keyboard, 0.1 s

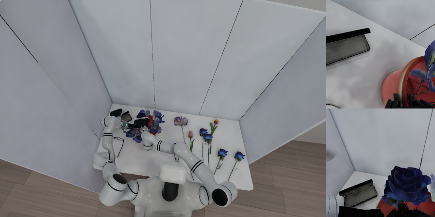R -142 1140 582, -22 66 72, 97 11 20, 1. L -205 1204 577, 33 88 33, 92 -39 11, 21. Camera 1361, 1 85 53, 100 -1 0

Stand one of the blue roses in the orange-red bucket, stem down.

R> x1 L> x21
